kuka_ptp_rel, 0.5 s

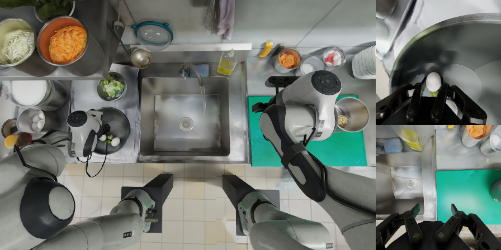R joints 3 -12 -2 -140 0 128 0, 456 -302 240, 0 1 -100, 0 -100 -1, 88. L joints 10 13 17 -150 32 158 -44, 353 528 36, -12 23 -97, 63 -73 -25, 42. Camera 299 0 1018, 12 5 -99, 1 -100 -5

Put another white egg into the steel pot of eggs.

R: GRIP(87.7)
L: PTP_REL {A1 0.04, A2 -2.31, A3 -0.61, A4 -0.29, A5 -0.77, A6 -2.04, A7 0.65}
L: GRIP(20.4)
